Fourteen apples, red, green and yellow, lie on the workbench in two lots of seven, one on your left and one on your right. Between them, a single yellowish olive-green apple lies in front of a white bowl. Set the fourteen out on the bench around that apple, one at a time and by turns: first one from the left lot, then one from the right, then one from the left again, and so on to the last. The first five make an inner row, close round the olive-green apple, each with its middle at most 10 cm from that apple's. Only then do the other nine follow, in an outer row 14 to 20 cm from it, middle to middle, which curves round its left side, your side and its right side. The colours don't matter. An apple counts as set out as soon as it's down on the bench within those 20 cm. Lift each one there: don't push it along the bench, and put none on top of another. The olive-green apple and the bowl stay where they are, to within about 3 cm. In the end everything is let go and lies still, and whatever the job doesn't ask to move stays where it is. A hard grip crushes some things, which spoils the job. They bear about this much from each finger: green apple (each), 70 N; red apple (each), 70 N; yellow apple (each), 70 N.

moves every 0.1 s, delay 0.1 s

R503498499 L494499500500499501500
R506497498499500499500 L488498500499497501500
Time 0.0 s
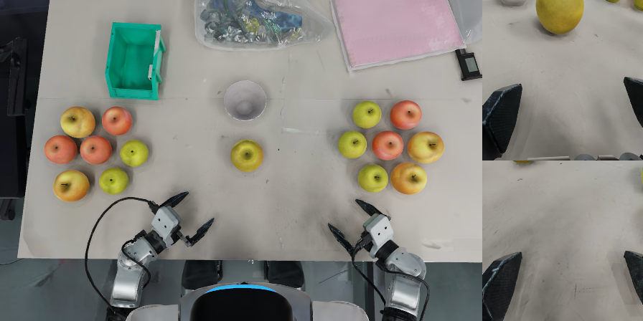C579 R557709263445542572582510557083e565676192 L474705269567535565572490431082e440681191

R515492497498501497500 L472495499499494503500
R523488496497502496500 L459492499498491504500
R532481498495502494500 L443489499497486507500
R540477500494503493500 L432486500497483508500
R547474503492504491500 L426484499496481508500
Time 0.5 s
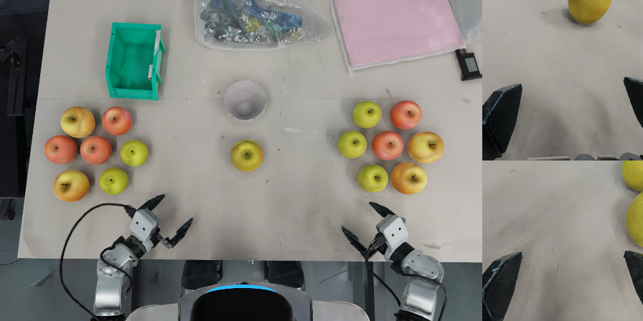C579 R565705262448550570583507556083e569671192 L458704268556542571580493441082e437676188

R552473505492506491500 L421484499496480508500
R553475511491507490500 L420485498494478508500
R553477515490509490500 L419485497494477508500
R549484522488509490500 L418486499493477507500
R544490527487509490500 L417487501492476507500
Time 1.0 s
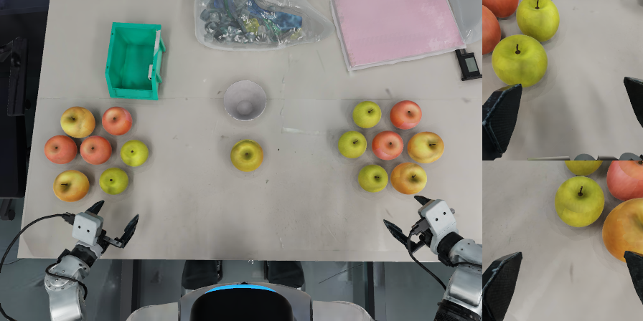C579 R586695266462567564586501551083e579660200 L426698267529554579594500466082e432668187

R535498522488508492500 L427492505492480505500
R528504514488508494500 L436495508493483504500
R518505507492506496500 L453498507495487503500
R513503505494504496500 L466499505496491502500
R508502500497502498500 L481500501498495501500
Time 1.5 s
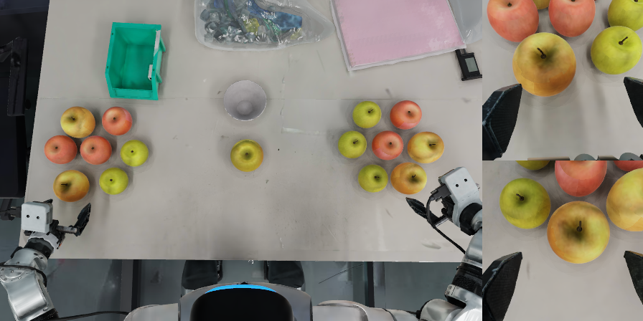C579 R596694276473578556590500544083e583655215 L401697270508563577599503488082e425664195

R506498501 L488498500499497502500
R504497500 L493497499
R503497501 L494496500
R504496502 L494495500
R503496502 L494495500
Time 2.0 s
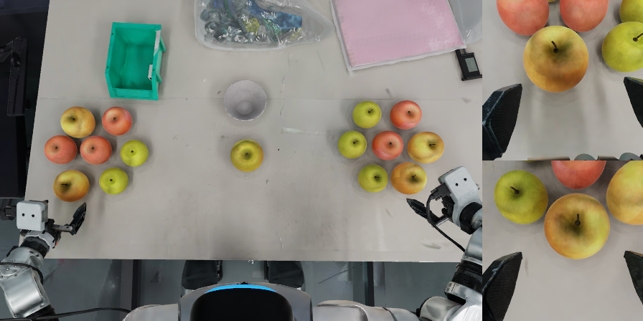C579 R597695276474580554590500543083e583655216 L398698270506565576599503490082e424664196

R503497501 L495495500
R502498501 L496497500
R501498502 L497498500
R501498501
hold
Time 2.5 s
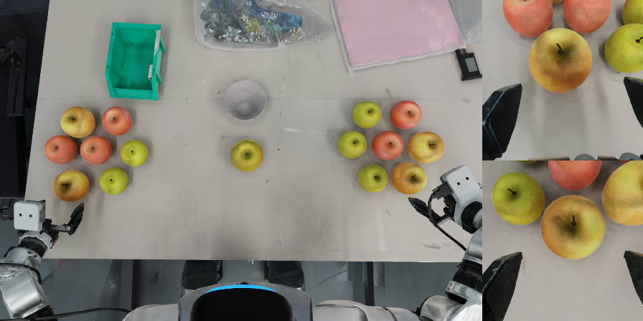C579 R598695276475580555590499543083e583654216 L397697270504565576599504491082e424663197

hold
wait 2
L499506505
L497512509
L498522518
L498530523
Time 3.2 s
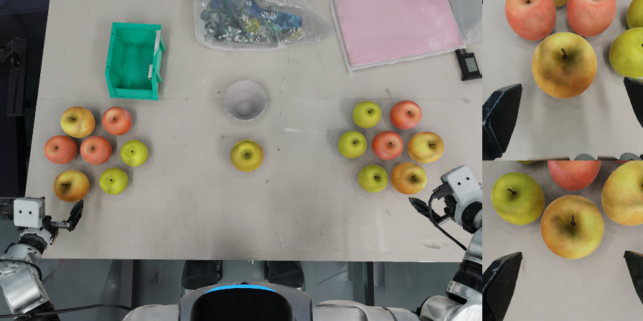C579 R598694276475580555590499543083e583654216 L396698272504564577600504491082e424665199

L500531525
L502530523
L503524515
L503519509
L503511503498501500477
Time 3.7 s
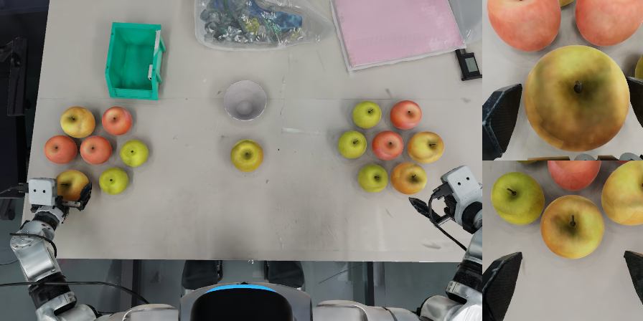C579 R598694276475580555590499543083e583654216 L396708283504564577600504491082e424670210

L503504501499501500477
L503502500500501500488
L503502500500501499488
L504495501500501499488
L505488501
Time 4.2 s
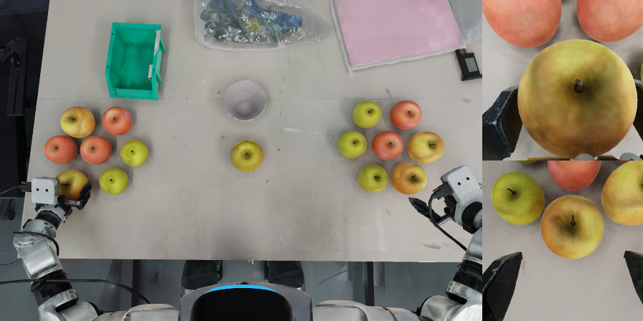C579 R598694276475580555590499543083e583654216 L396710283504565576600505491073e424670210

L515473502498505500490
L525457506499509500490
L545450508499516500490
L561452508498520499490
L575465507498522499490
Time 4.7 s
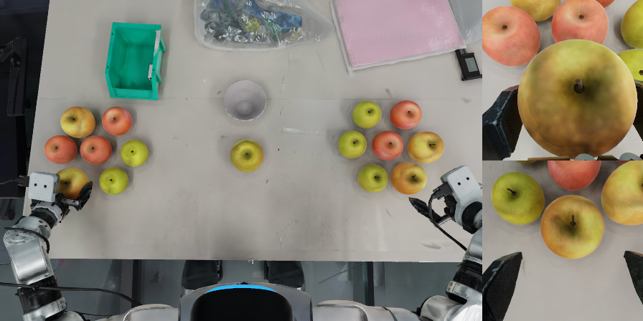C579 R598694276475580555590499543083e583654216 L404697283510569572598506480073e421664208

L581477505498522499490
L584493501498521499490
L584501498498521500490
L584510493498521500490
L583515490498521499490
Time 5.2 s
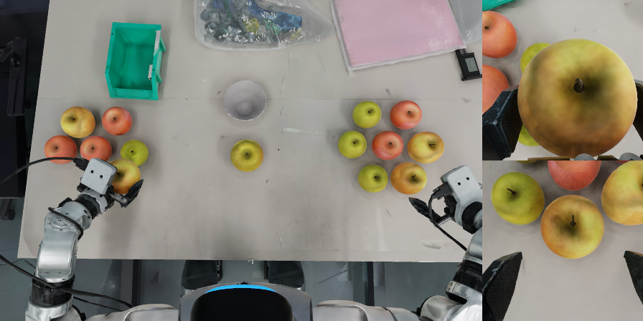C579 R598694276475580555590499543083e583654216 L439689286532570564587506451073e421662213

L583519487498521499490
L583523483498521499490
L581524481499519499490
L580524480499518499490
L572522483498515500490
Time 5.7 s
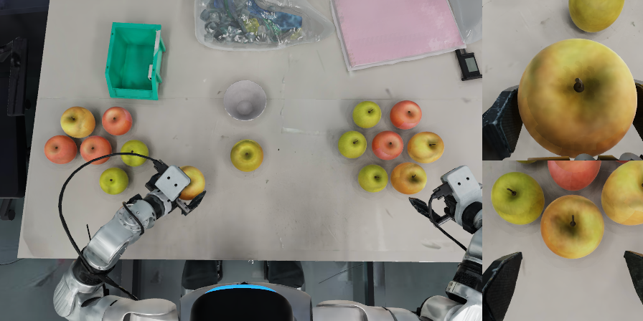C579 R598694276475580555590499543083e583654216 L474696282549569554570505429073e426672225

L563521486498512502490e531520533
L544517490498507502490e521510524
L531514492498505502490
L519506494498503499490
L513501496500503499490
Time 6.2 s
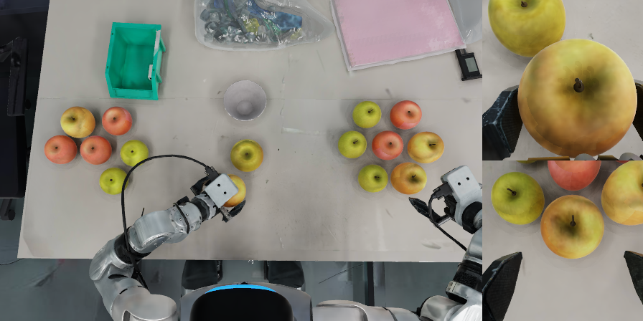C579 R598694276475580555590499543083e583654216 L494704279553571547562506422073e436680235

L508499496
L508498497500503499490
L508497497500503498490
L508497496500503498490
L506498497
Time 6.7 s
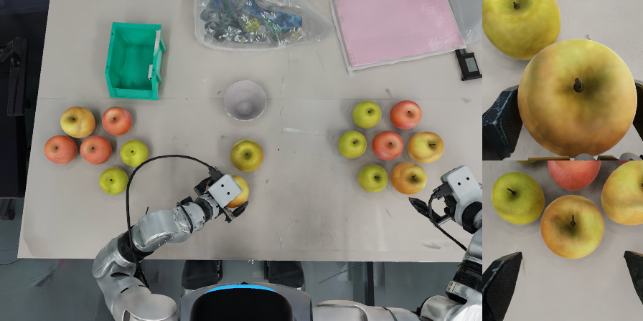C579 R598694276475580555590499543083e583654216 L496704279553571546561506421073e437681236

L505497499
L503498499
L502498500
hold
hold
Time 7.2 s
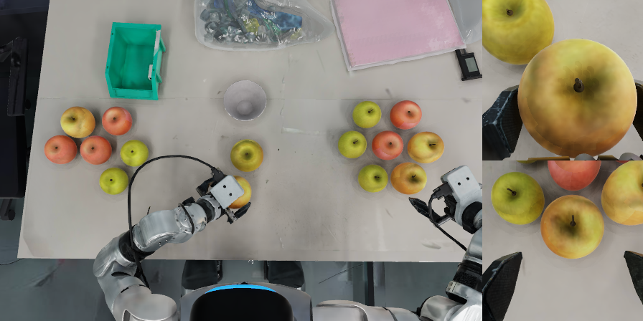C579 R598694276475580555590499543083e583654216 L497703278555570546560505420073e438681236

hold
R499507504 L506504500
R497513507 L513507501
R494525513 L517514503500500501490
R492535514 L516519505e511504507
R491536516 L510518504e505501504
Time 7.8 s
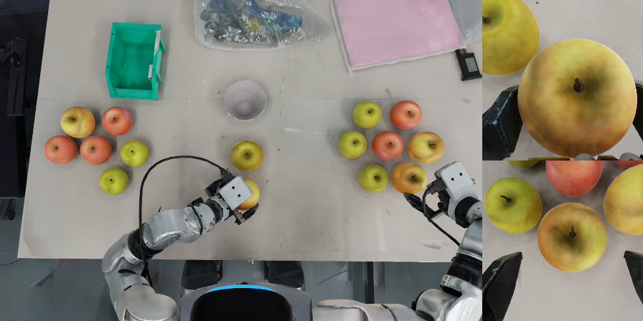C579 R596699280474578556590499543083e582657219 L502706278556570544559504419073e441683237

R491535514497500498500 L505514503
R493527508497500499500 L501509502500500501514
R496518505 L499506502500499501511
R498510501499499499477 L499504501500499501508
R498504501499499499477 L498503501
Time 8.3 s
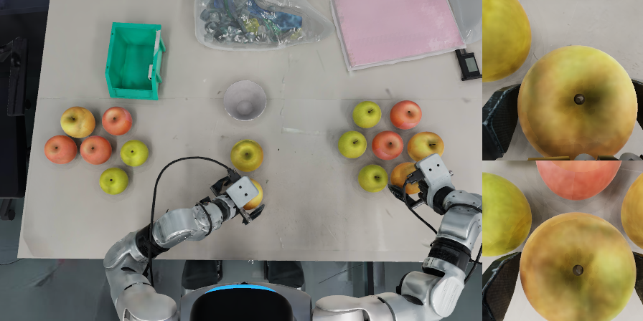C579 R594710285475580555591500542078e580663225 L505710279555571544559504419081e442683238

R498502500500499499487 L495499498
R498502500499499500489 L492495496
R497496500499498500489 L489490493
R497490500499498500489 L489488491
R492473502500493500490 L488486490
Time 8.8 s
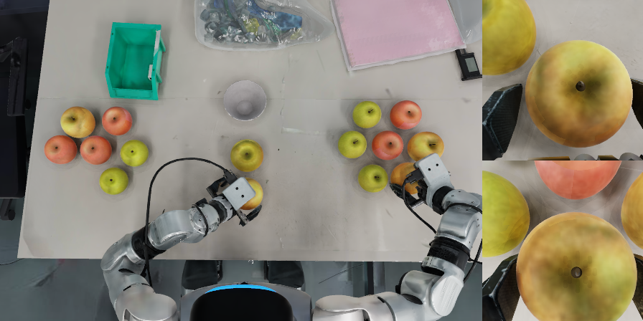C579 R594710285475580554591499542073e580663226 L502708278555571545560505420082e440682237

R486458505501489500490 L487486489
R470452513502481502490 L474485492498499502500
R456455517502476503490 L462485494497497504500e468472492
R440470521502473503490 L444486501495491505500e460462481
R433483522501474502490 L434489504494485504500
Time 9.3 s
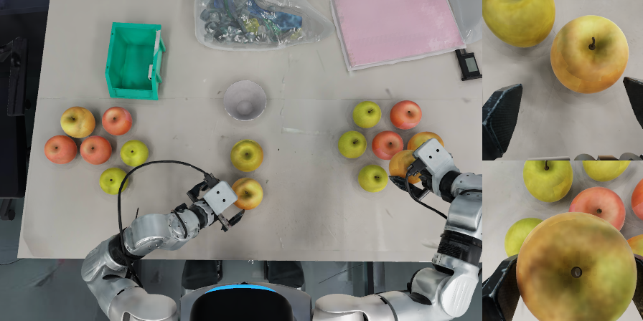C579 R583693290463579549578498562073e581657228 L490702275549574546562507422082e432676233

R427496523500474502490 L430489506496478500500
R428503522500475501490 L426489508500473499500
R430511520500477500490e482507533 L423488509504470499500
R431515519500478499490e477506535 L419485512507468500500
R431521519499481499490 L416484511509468501500
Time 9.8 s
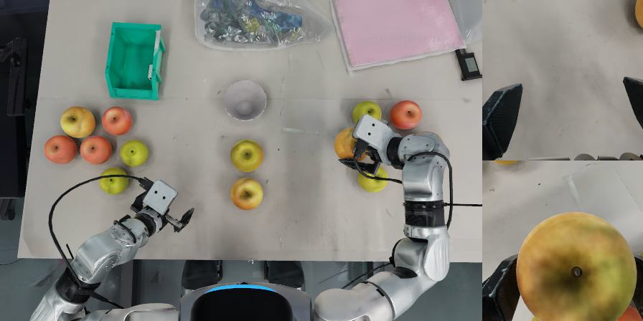C579 R551691300444577532549499587073e575659241 L458701273531579552586501448082e421663213

R431524520499482499490 L414487508509469502500
R444524519500487497490 L421496507509474502500
R453521517501491496490 L429503508508479503500
R468514512501494496490 L448507506505486503500
R477508509502496497490 L463508503503491503500
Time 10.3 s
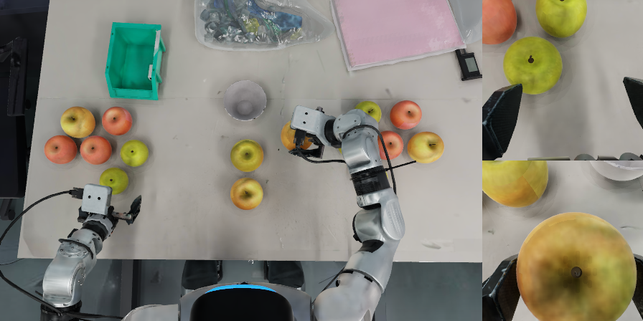C579 R525702306440578517530502595073e561663255 L427700275509572569599503485082e423664199

R488501506502497498490 L479507499500496502500
R491497504502498499490 L487505498499497502500
R493494503502498500490 L492503497499498502500
R492494503503497500490 L493502497
R492494503503497501490 L493501498
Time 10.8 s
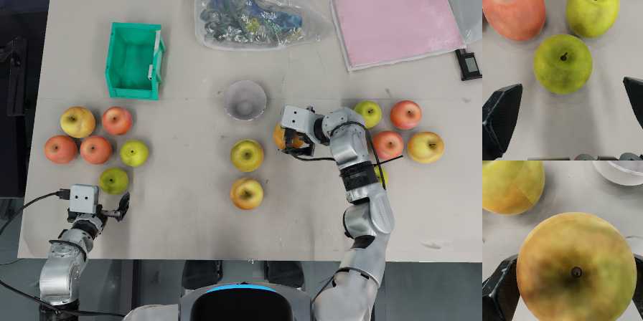C579 R522705307442579516529502596073e557664257 L421701276505570571599503489082e424664198

R492494503503497501490 L494501497
R493494502 L494501498
R495496501 L496500499
R497498500 L497499500
hold
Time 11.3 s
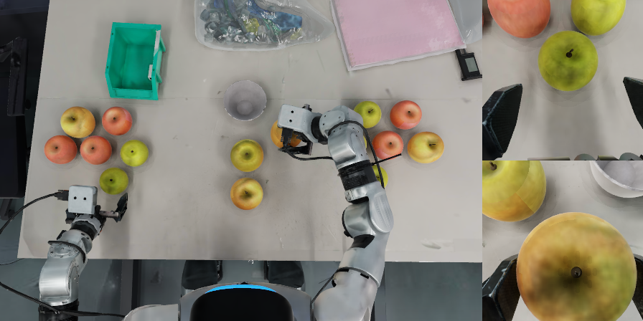C579 R521703308441579517527499596073e557663257 L420702275504571571599504490082e424664198

hold
hold
hold
R494503502500500499490 L501504504
R487507505499499499490 L502508508
R485515506499499498490 L503517515
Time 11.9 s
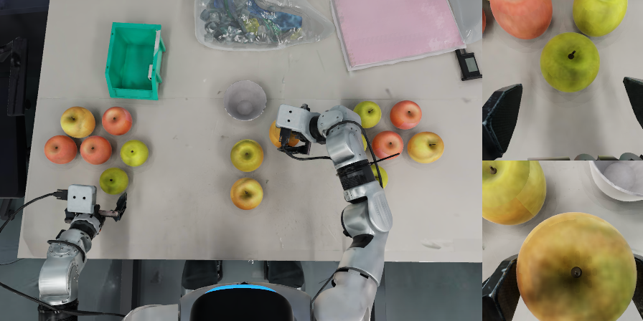C579 R519703308440579517526499597073e555664258 L420702276503571571599505491082e424665199

R488521506 L503523521
R493520503 L503525521
R499514502 L503524518
R503508501500500498514 L503519510
R501505500500499499511 L503513507
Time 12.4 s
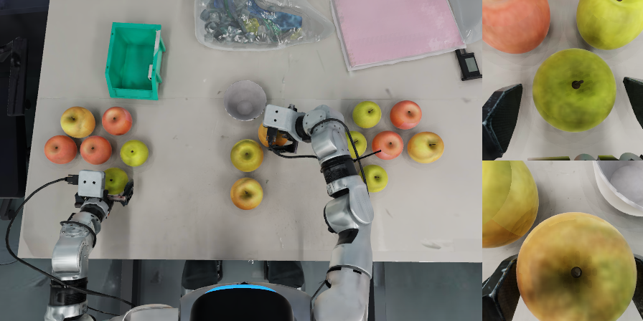C579 R514710310441579516526500597073e548664260 L420710285503571571599505491082e424669207

R501504499500499499508 L503507503499501500466
R502504499 L503502502500501500466
R505499498 L503499501500501500479
R507496497 L502499501500501500487
R509491496 L503495501500501499487
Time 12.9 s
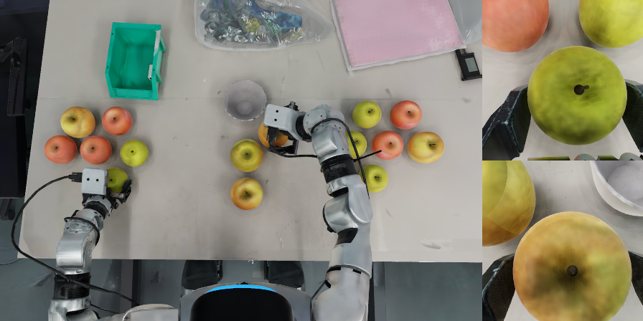C579 R514709311442579517525498597082e548664260 L420712285503572570599505491062e424670208

R511489496 L504490501501502499487
R511487495 L509479501501507499490
R509486495 L516468502502513499490
R515484492499503503500 L531463504503524499490
R522483489499506504500 L544464506504532498490
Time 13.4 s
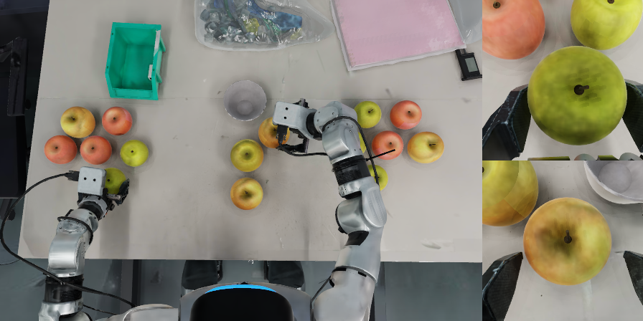C579 R520703310443580517525497597082e555663258 L422706285509573568598506481062e422666209

R536483481500514508500 L555472514505537497490
R545482475502520512500 L560480521505538496490
R552482469504525513500 L561493525504535496490
R553479470507527513500 L558505524502532498490
R555481470508529510500 L557514523500530499490
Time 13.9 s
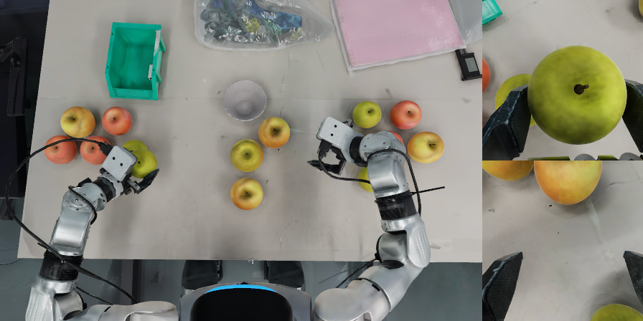C579 R542699299443575533551501586082e572664241 L448695295547566559576505435062e421661221

R557482472509531509500 L556519523499529500490
R558487471509533506500 L552520524498526502490
R561491471509535505500e504497438 L549519524498524503490
R553495474510533502500e496501445 L539519519498519505490
R543503473508530502500 L535515516499516504490
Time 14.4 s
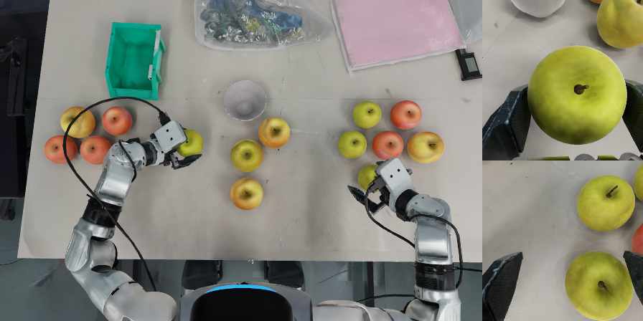C579 R568699283462567563586502550082e580664212 L474701306567565535544503410062e431668242

R527503481507521500500 L522509512500510504490
R519503485504514499500 L516503509501507503490
R510502491501507499500 L509498505502504501490
R507502493499504499500 L508494504502503500490
R505502495 L507492504503503499490
